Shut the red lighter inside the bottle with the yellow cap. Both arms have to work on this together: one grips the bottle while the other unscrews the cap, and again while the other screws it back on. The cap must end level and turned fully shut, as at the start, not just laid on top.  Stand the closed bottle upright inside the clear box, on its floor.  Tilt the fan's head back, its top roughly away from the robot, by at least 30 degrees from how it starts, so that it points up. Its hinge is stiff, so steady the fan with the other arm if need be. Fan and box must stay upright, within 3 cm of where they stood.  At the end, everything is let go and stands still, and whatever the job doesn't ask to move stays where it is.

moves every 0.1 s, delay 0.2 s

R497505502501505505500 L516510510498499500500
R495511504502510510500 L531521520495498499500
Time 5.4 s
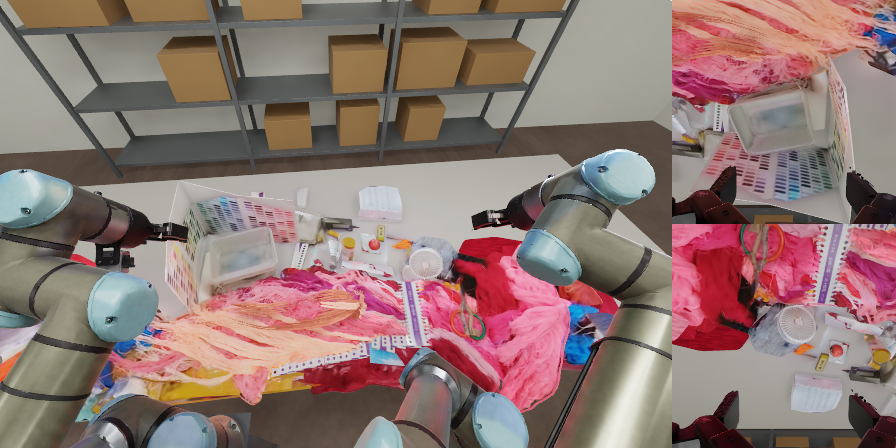C549 R594631362500587549400503495088 L398632352498588548400500494088

R492518507503517516500 L548533531493497499500
R490521508504520519500 L552536534492497499500
R488524510504524523500 L556538537492497499500
R487526510505526524500 L556537537492497499500
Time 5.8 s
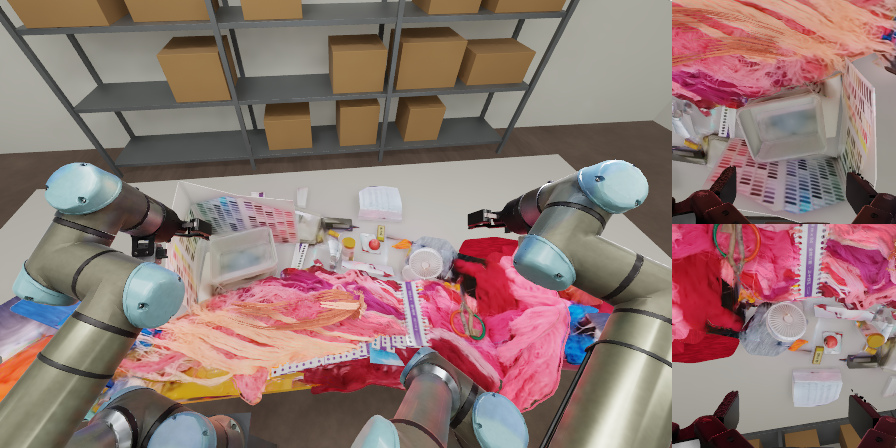C549 R592635363496586551400492506088 L407638358498590544400501492088

R487528511505527526500 L556536537492497499500
R487528511505527526500 L557536536492497499500
R487528511505527526500 L556537537492497499500
R487527511505527525500 L556537537492497499500
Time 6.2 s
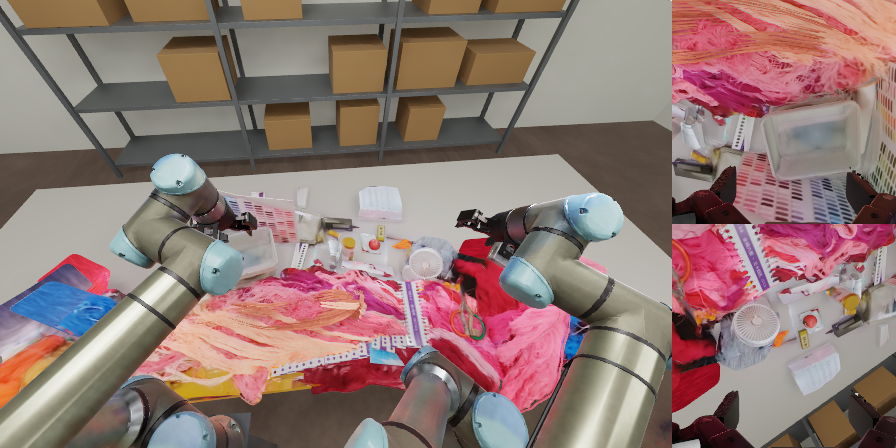C549 R586646367487580559418458538088 L430654373497594533401501488088

R487528511505528526500 L556537537492497499500
R487527511505527526500 L557536536492497499500
R486528511505527526500 L557536536492497499500
R486527511505526526500 L557537537492497499500
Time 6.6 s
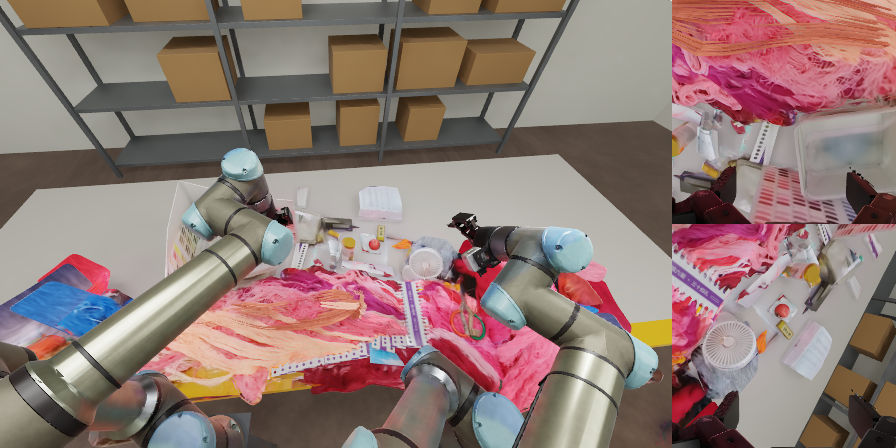C549 R582656371484571568454433558088 L450668387497597523401501484088

R486528511502522530500 L556538537492496498500
R487528510501518533500 L557537537492496498500
R487527510500515535500 L556538536492497499500
R487527510501515534500 L556538535492497499500
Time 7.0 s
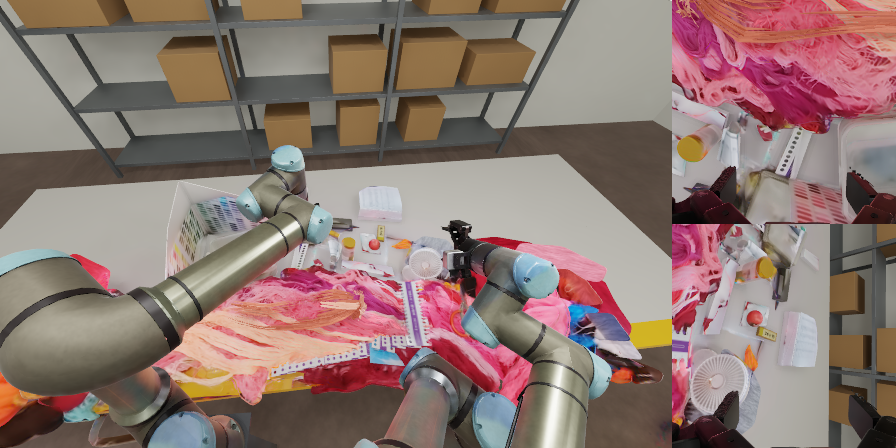C549 R577665375484563576494423563088 L468680399498599514402501480088

R487527511500515535500 L552541532493498499500
R487528511500516535500 L549542529494498499500
R487527511500516535500 L542544523496499500500
R487527510500515534500 L538544520
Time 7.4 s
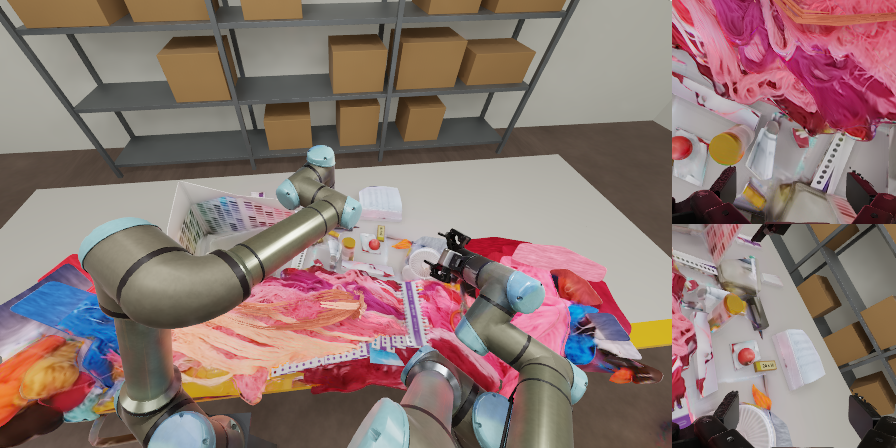C549 R572675378472554580539430560088 L487693413500600504403501476088

R486527510500515535500 L534545516
R489525509500513531500 L533546515
R491519506500510523500 L521530509
R491518506500509522500 L518526508
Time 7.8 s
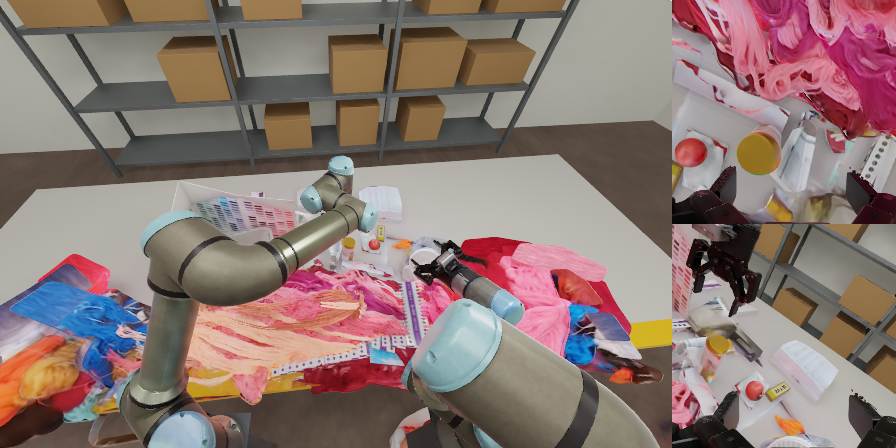C549 R567685382468541585575456550088 L502710421500600501403500475088

R490518507501510524500 L518526508
R491521507500511525500 L516523507
R493518506500510521500 L507510503
R496509504500505512500
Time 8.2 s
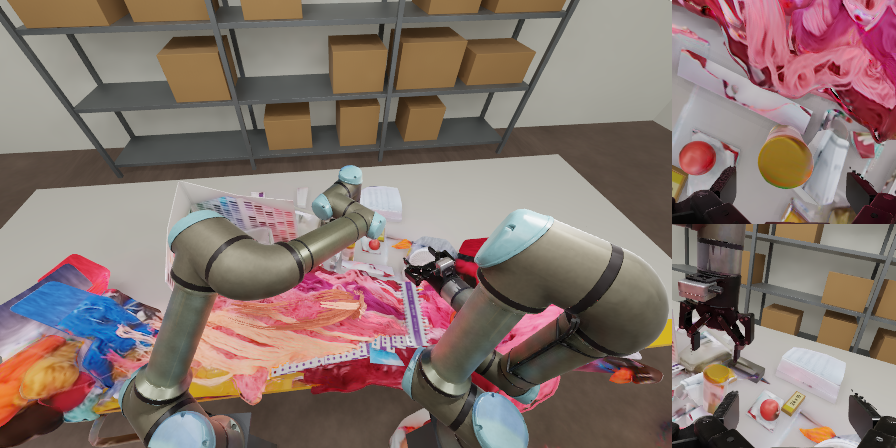C549 R563693385468530590592487537088 L510722425500600500403500475088

R498504502500502505500
hold
hold
hold
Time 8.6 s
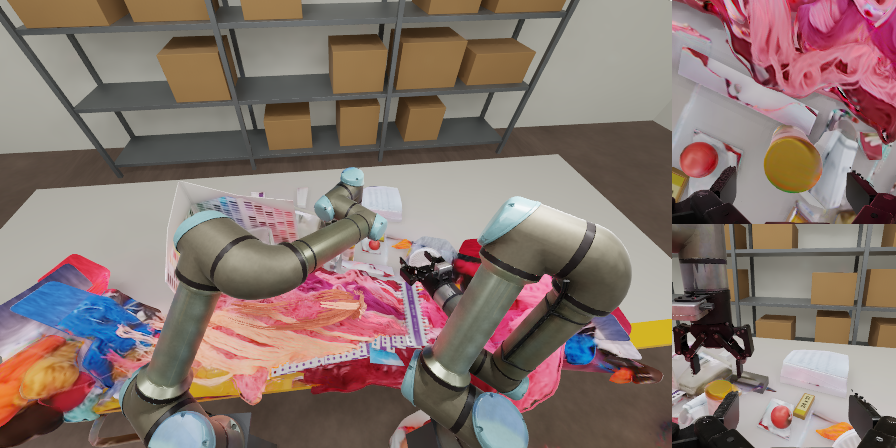C549 R562696386470526592595500531088 L511724425500600500403500475088

hold
L499509499499500500485
L497519497499500500485
L497523497499500500485
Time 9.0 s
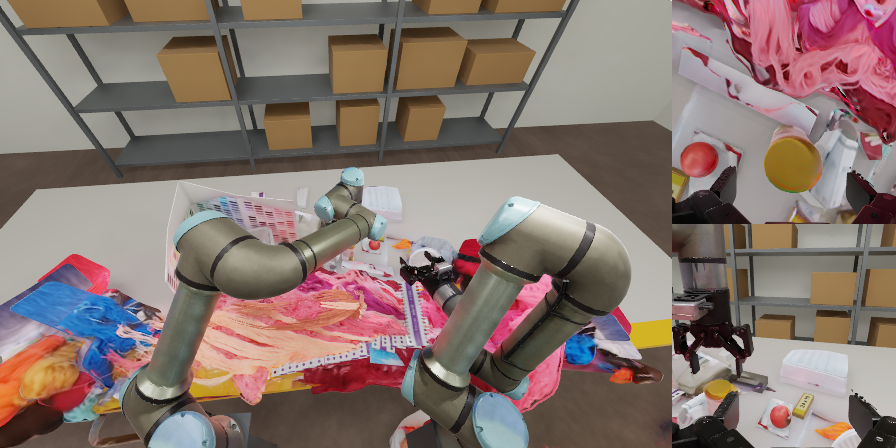C549 R562696386470526592595500531088 L511724425500600500403500475088

L497521498
L499514500
L499511499
L499505499500500500491
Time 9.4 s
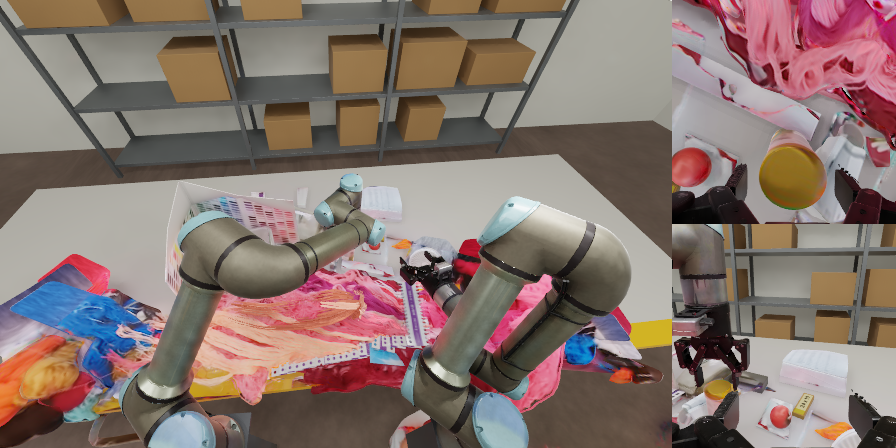C549 R562696386470526592595500531088 L511730424500600500403500475073

L499503499500500500491
L499501499500500500460
L499499500500500500460
L499499499500500500460
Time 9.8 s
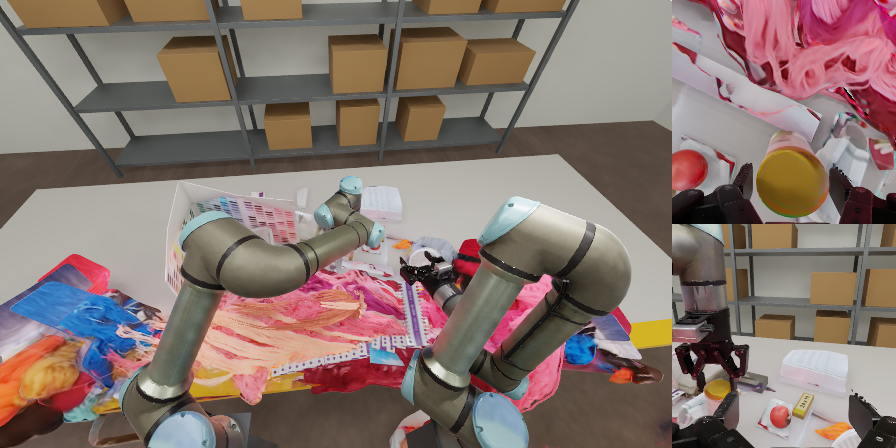C549 R562696386470526592595500531088 L510732424500600500403500475064

L499499500500500500460
L499499500500500500460
L500499500500500500460
hold
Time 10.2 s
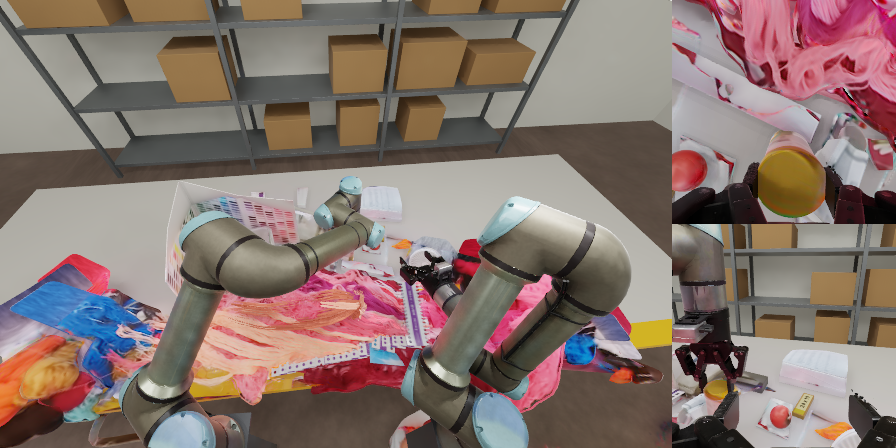C549 R562696386470526592595500531088 L510732424500600500403500475054

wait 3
R492501510 L500487500
R484501520 L500474500
R475501530 L503460500
R473502532 L505456499
R471502534 L516455496
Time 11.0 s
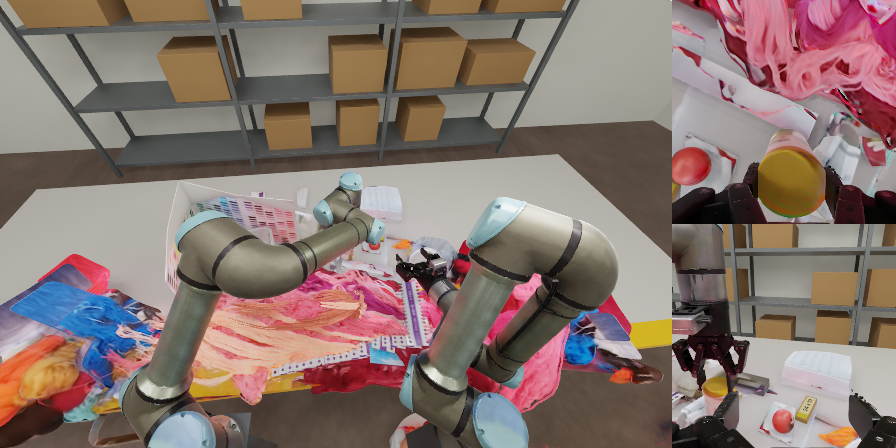C549 R559696389470526592595500531088 L510728424500600500403500475054

R472502533 L524455493
R474503531 L538457489
R476503528 L545457487
R485502517 L550459485
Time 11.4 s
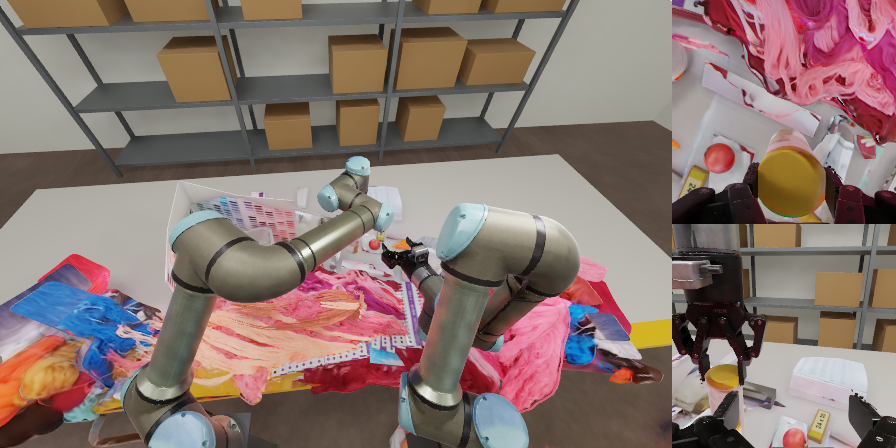C549 R549697401471526592595500530088 L515712423500600500403500475054

R494501507 L548463485
L540470488
L534476490
L518489495
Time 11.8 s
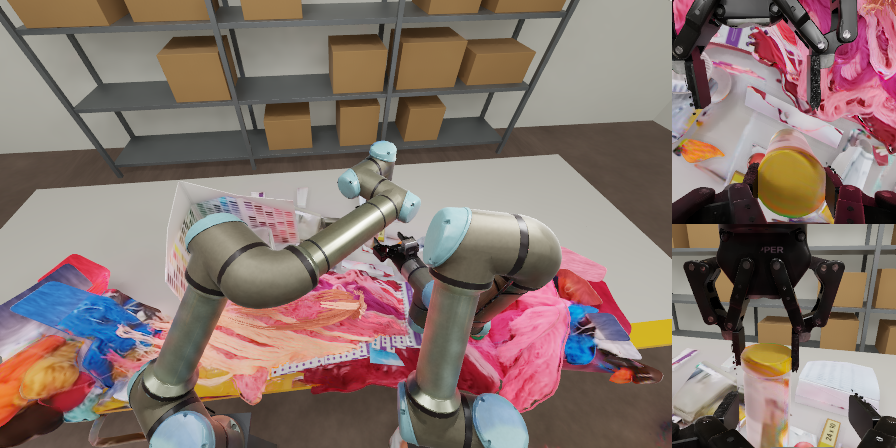C549 R543697408470526592595500531088 L534694418500600500403500475054

L508497498
L500503500
L500503500
L499503500
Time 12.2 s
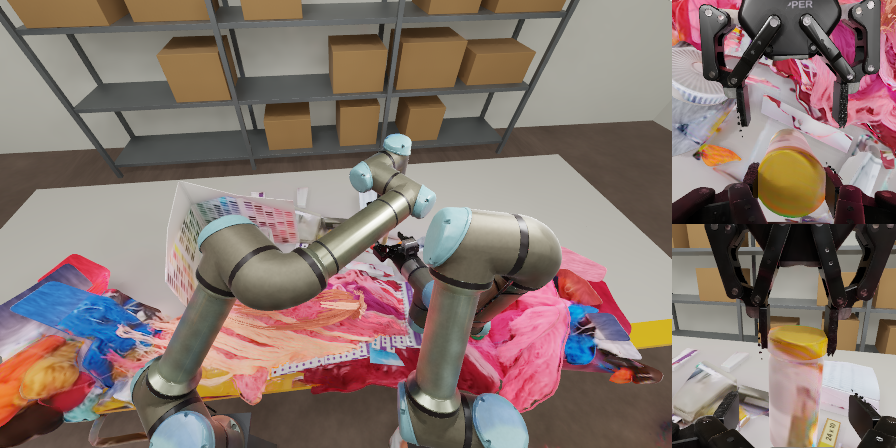C549 R543697408470526592595500531088 L540689416500600500403500475054

L499503500
L500503500
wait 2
R498503509
R496505519
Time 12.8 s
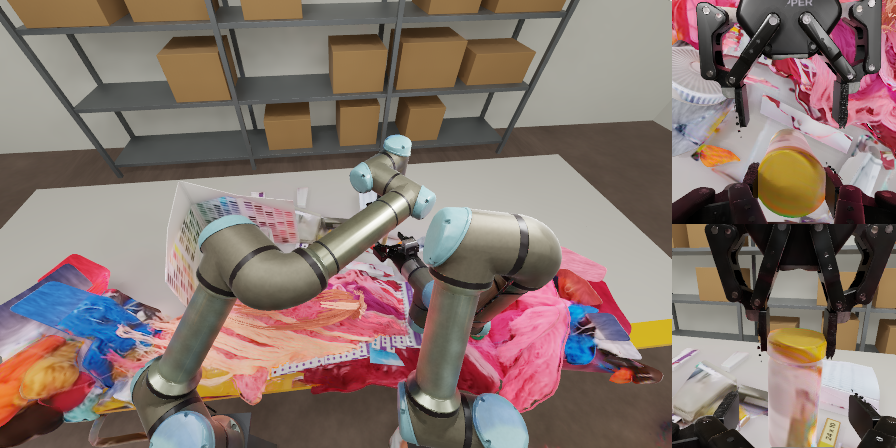C549 R543697408470526592595500531088 L540690416500600500403500475054

R495506525500500500484
R495505523500500500485
R495505520500500500485
R494504518
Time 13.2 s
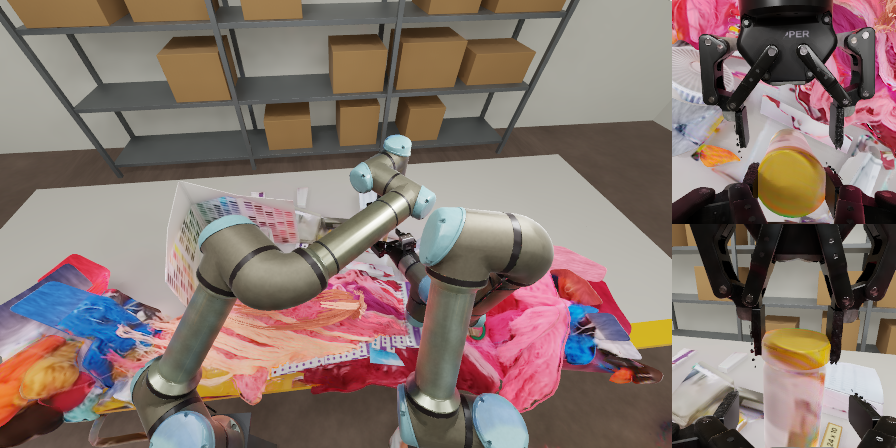C549 R542699414471526592595500531081 L540690416500600500403500475054

R496503513
R497502509
R499501504500500500490
R499500501500500500490
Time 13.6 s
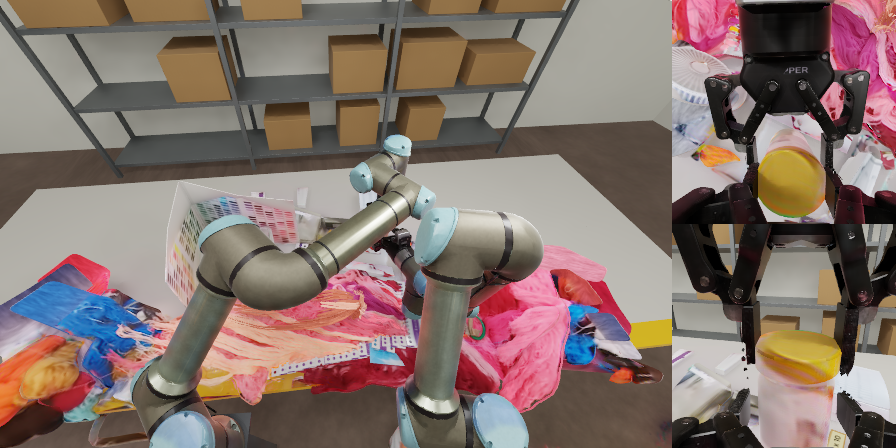C549 R540701420471526592595500531072 L540690416500600500403500475054

R499499499500500500460
R500499499500500500460
R500499500501500500460
R500499500501500500460
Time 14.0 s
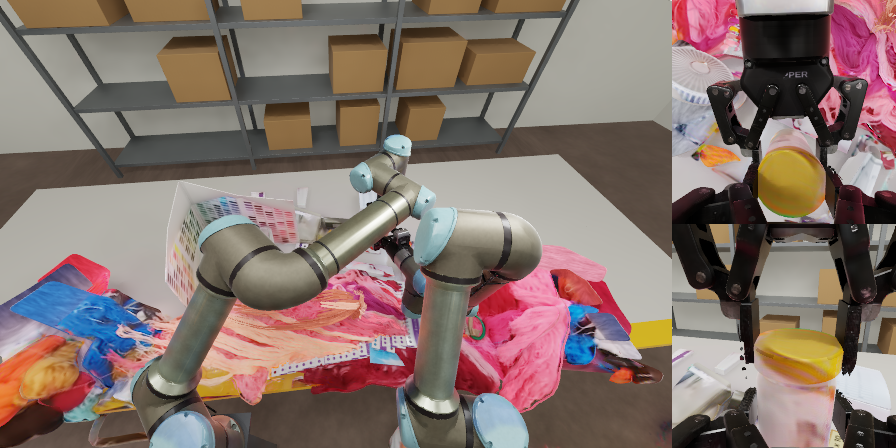C549 R540701421471527592595500531056 L540690416500600500403500475054

R500499500500500500460
R500499500500500500460
L499500500500495500490
L499500500500489500490
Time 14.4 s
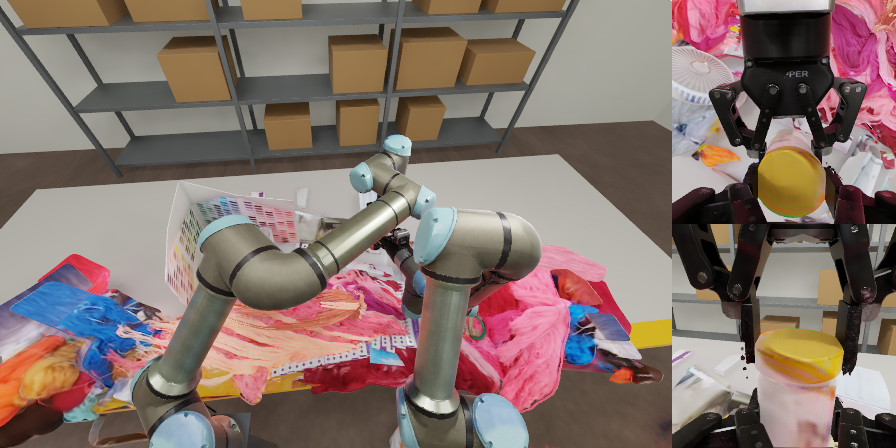C549 R540701421471526592595500530051 L540690416500600500403500475054

L499500500500481500490
L499500500500478500490
L500500500500472500490
L500500500500468500490
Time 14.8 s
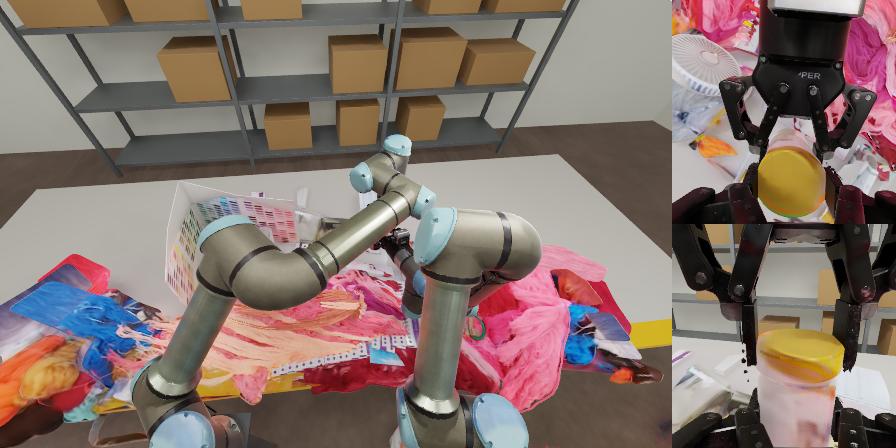C549 R540701421471526592595500530051 L540689416500600500407500463054

L499500500500461501490
L499500500500458501490
L500500500500455500490
L500501500500455500490
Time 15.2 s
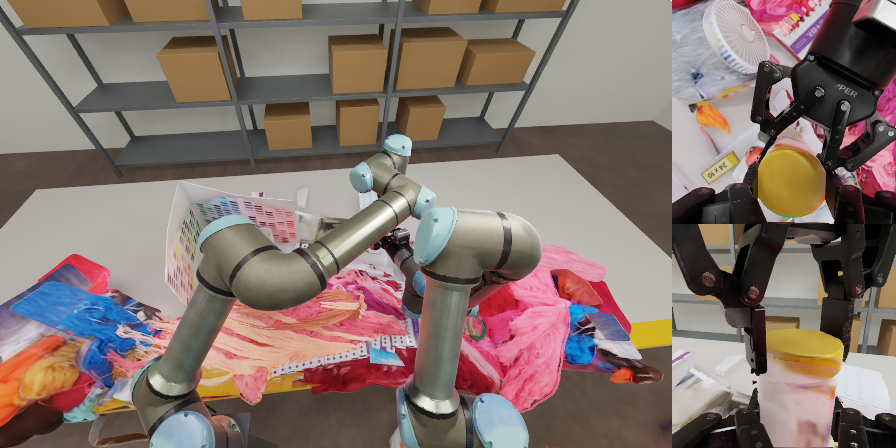C549 R540701421471526592595500531051 L540689416500600500434500425054

L500501500500459500490
L499500500500462500490
L500500500500469500490
L500500500500473500490
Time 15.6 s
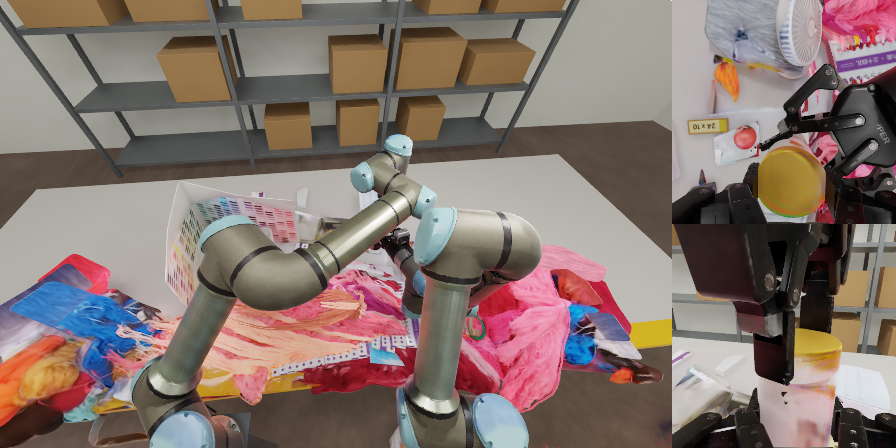C549 R540701421471526592595500530051 L540689416500600500478500403054

L500499500500481500490
L500499500500485500490
L500495500500492500490
L500491500500496500490
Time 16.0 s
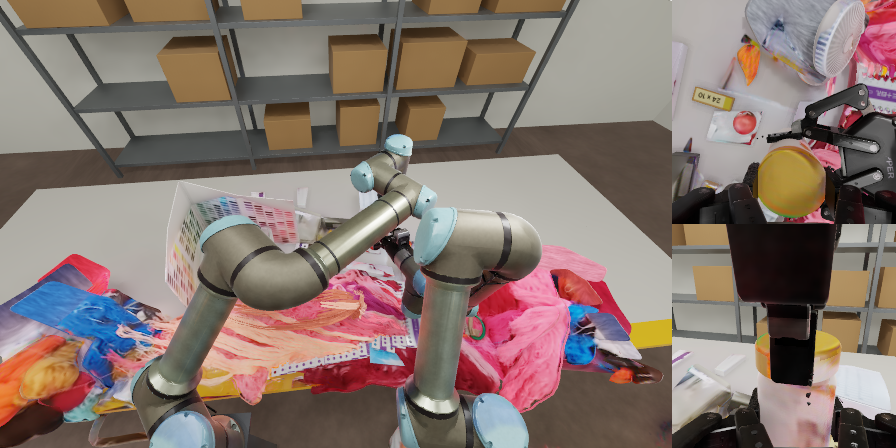C549 R540701421471526592595500530051 L540689416500600500513500401054

L500482500
L500475500
L500481500
L500493500
